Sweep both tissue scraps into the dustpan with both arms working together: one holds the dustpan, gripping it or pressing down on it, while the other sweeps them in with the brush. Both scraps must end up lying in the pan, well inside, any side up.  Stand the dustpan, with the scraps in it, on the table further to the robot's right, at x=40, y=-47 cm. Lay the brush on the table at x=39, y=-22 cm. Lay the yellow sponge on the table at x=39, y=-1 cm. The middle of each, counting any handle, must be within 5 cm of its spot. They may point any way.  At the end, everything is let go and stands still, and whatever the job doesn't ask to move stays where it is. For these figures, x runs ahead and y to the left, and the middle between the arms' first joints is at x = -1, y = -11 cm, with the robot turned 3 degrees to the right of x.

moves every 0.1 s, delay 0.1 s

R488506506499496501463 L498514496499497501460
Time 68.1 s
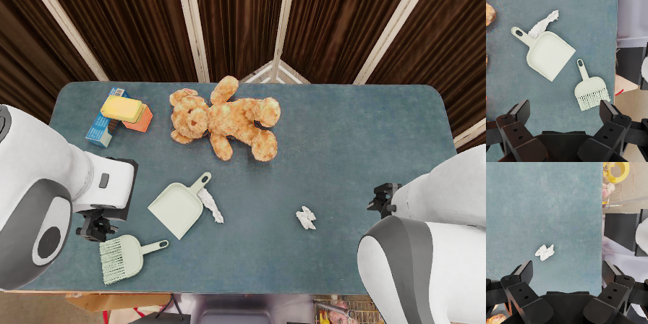C568 R566648270500600497491497400085e554560154 L437644282499600502492502400085e431560162

R475512512499493502463 L496529492499494503460
R475513512499493502465 L496529492499494503460
R468519516497491502481 L494538489499492505474
R465523518496490503500 L492542488498490506490
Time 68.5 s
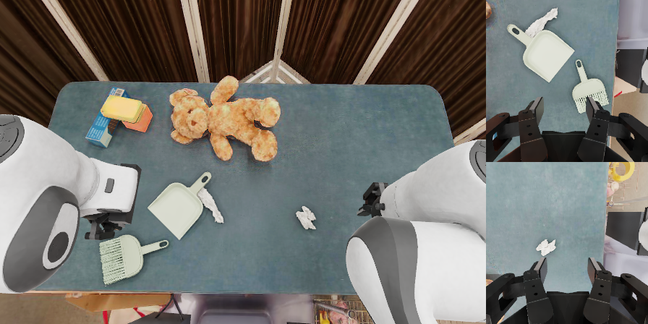C568 R562649272500600498496498400050e556559156 L438649281499600501495501400048e431560162

R461526522496489504500 L490548488498489507500
R467522520496490503500 L490541490498491507500
R467521521496490503500 L489543490498491507500
R465521522496489504500 L488544491498490508500
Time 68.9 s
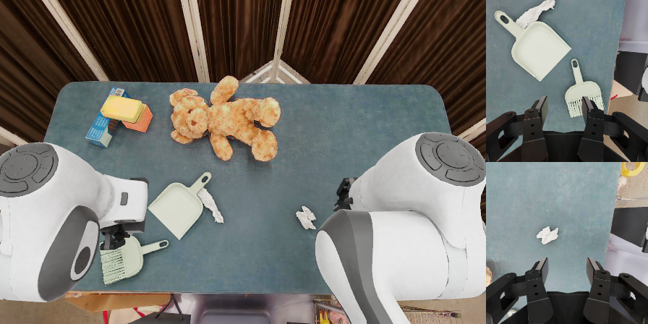C568 R552655276499600496506496400048e557556163 L437660277496600500504500400042e433560163

R460523524496488504500 L488549490498489508500
R466520520496490504500 L489542491498491507500
R465522521496490504500 L489544490498491507500
R463522522496490504500 L488546490498491508500
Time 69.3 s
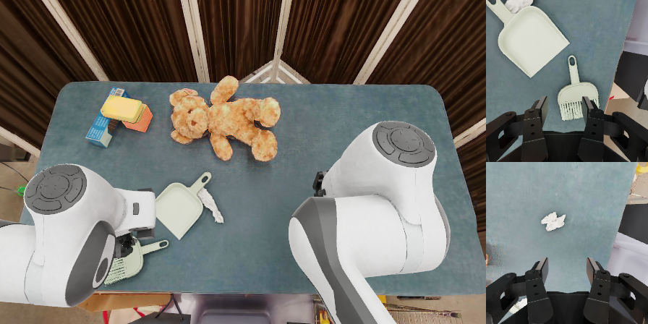C568 R542659281497600494516495401048e557554173 L435671274491600499513500401042e435559166

R460524524496489504500 L488550489498490508500
R465521521496490503500 L490543490497492507500
R464522521496490504500 L491544491497492506500
R462523522497489504500 L491545492498493506500
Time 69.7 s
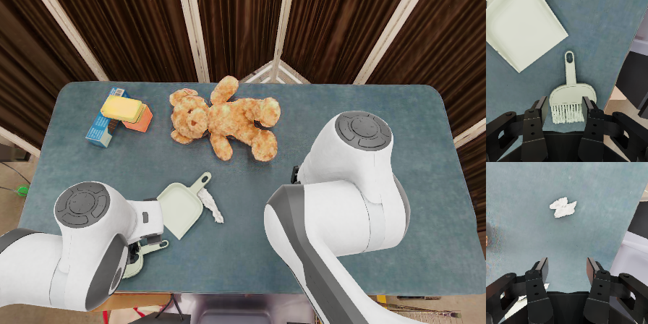C568 R532664286495600492526494404048e556552184 L433683270486599497522500402042e437556173

R459525524497488505500 L492550492498493506500
R465522520497490504500 L493543492497494504500
R464523520497490504500 L496540493497496503500
R462524522497490504500 L497537495498497502500
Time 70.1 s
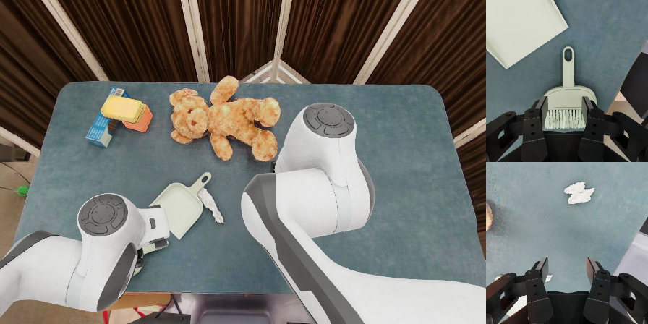C568 R523669291493599491536494407048e554552194 L431694268482598496527501404042e439554184

R458525524497489505500 L497536497498498501500
R464522520497491504500 L498531496
R463523521497490505500 L500524496
R462524522497490505500 L501518497
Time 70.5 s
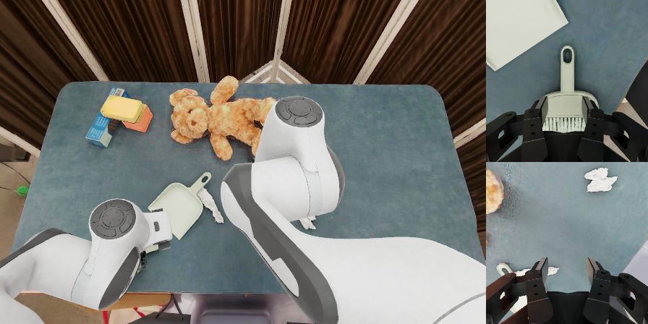C568 R513674296492599489545494411048e551554204 L430702267481598495529501404042e440552195

R458526523497489505500 L501513499
R464523520497491504500 L500510501
R462524520497490505500 L500508501
R460525522497489505500 L500507501
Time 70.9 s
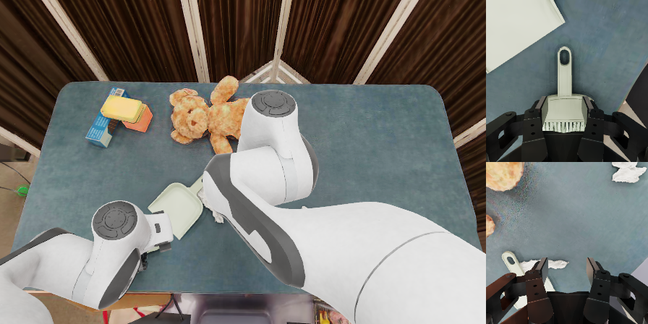C568 R503679301490599487554494416048e548557214 L430704267481598495529500404042e439552199

R457526523498489506500 L501507501
R463523520498491505500 L501507501
R462524520498491505500 L501507501
R461525521498490505500 L501506501
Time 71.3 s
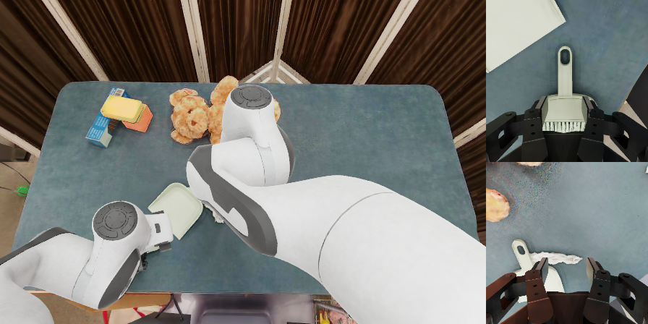C568 R493684306488598485562495422048e544561224 L430704267480598495529501404042e439552200

R458526523498489506500 L501505501
R464523520498491505500 L501503501
R465529520498492504500
R468531518498493503500
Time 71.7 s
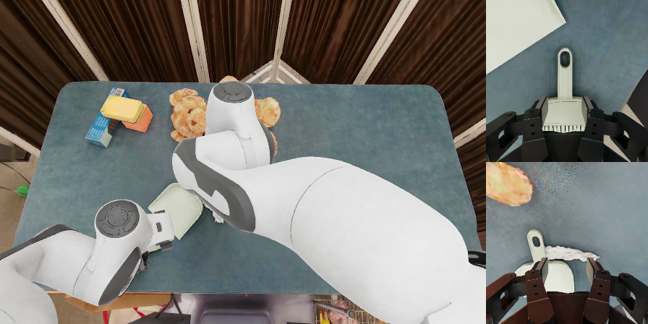C568 R483689311485597483569498428048e541567232 L430706267481598493530499404042e438552203

R470532517498494503500
R473530516499494502500 L499498499
R481523513499495502500 L499498499
R485521511500497501500 L499498499
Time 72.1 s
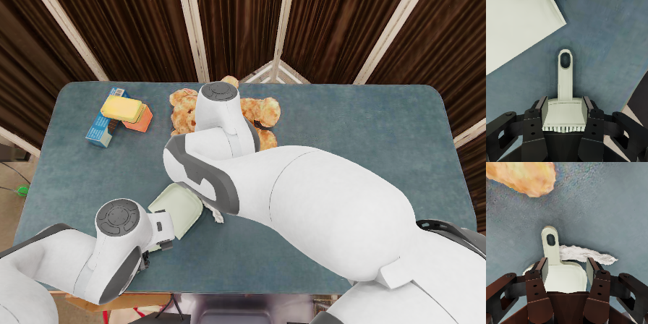C568 R475696315484597481573499431048e538573239 L431706267481598493530499404042e438552204

R489519510 L499498499
R490518508 L499498499
R491517507 L499498499
R492517507 L499498499
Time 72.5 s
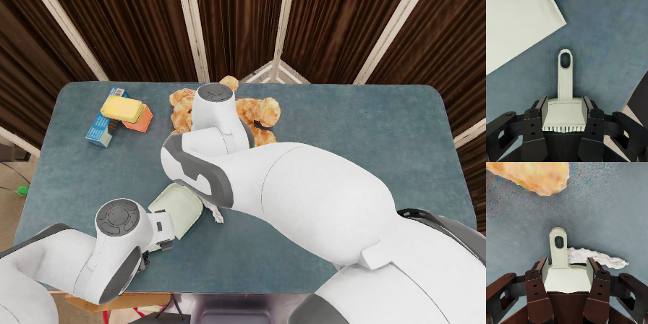C568 R473699317483597480573499432048e536576243 L431706267481598493530499404042e438552204

R492517507 L499498499
R493517507 L499498499
R495515506 L499498499
R495514506 L499498499e496500496
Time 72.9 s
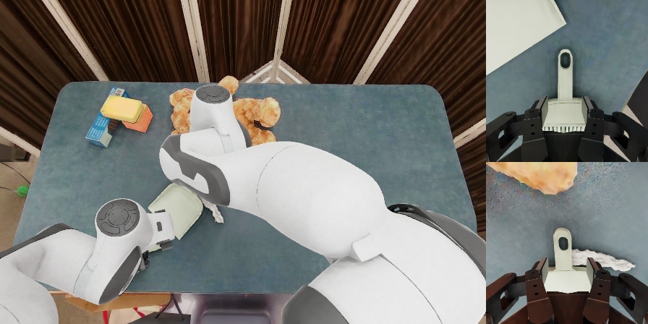C568 R471702317482596480573499432048e535578244 L431706267481598493530499404042e438552204

R496513505 L499498499e496499496
R496511505 L500498499
R497510505 L500499498
R498509504 L500499498
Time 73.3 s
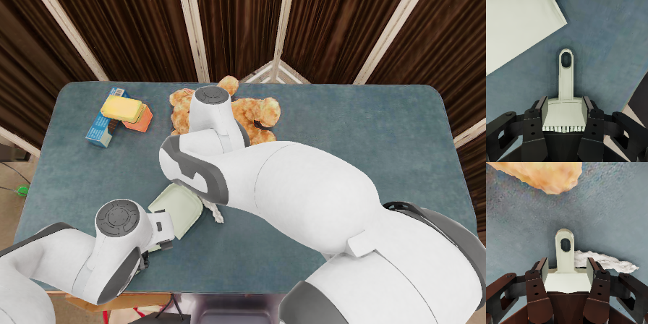C568 R470703318482596480573500432048e535579245 L430706267481598494529500404042e437552204

R498509504 L499499498
R498509504
R498508503
R498506503
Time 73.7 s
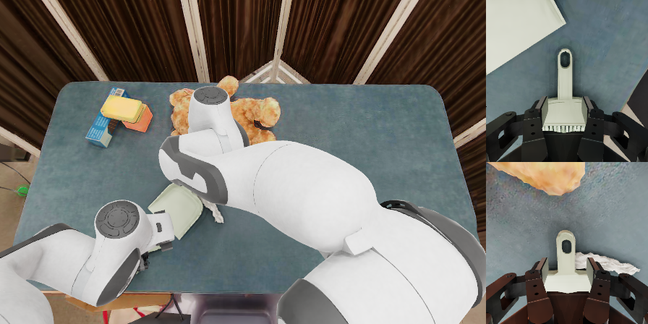C568 R470704318483597480574499433048e534580246 L430706267481598494529500404042e437552203

R499503502
hold
hold
R501498499
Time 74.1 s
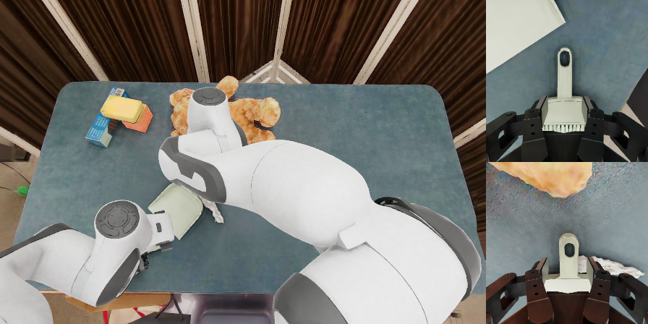C568 R469706319483597480574499433048e534581247 L430706267481598494529500404042e437552202

R501498499
R501498498
R501498498
R501498498
R502498498
R502498499
R502498499
R502505499 L500507501
R502511499500499500500 L501513501
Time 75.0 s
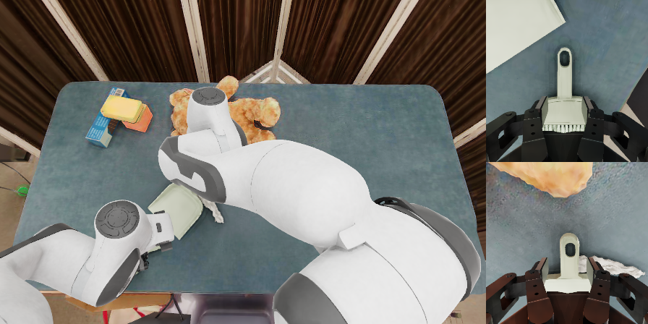C568 R469706319483597481574499433048e534581247 L430706267480598494529500404042e437552203

R502511499 L501513501
R502515498 L502518500
R501518499 L504521500
R501519499 L506523500499499497500
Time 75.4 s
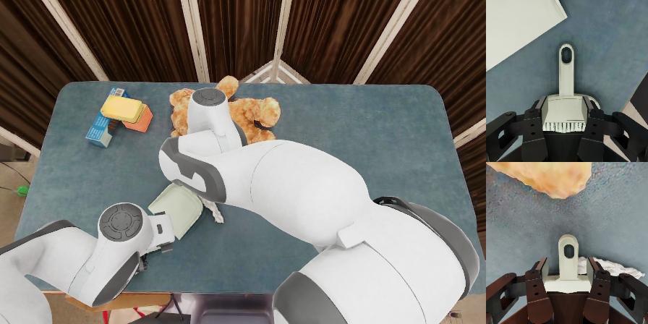C568 R470707319484597480574499433048e534582247 L429706267477597495529502404042e437552204

R501519500500499502500 L507523501498499497500
R501518500 L508522502498500496500
R500517500 L509521504498500496500
R500517501 L509520505498500496500
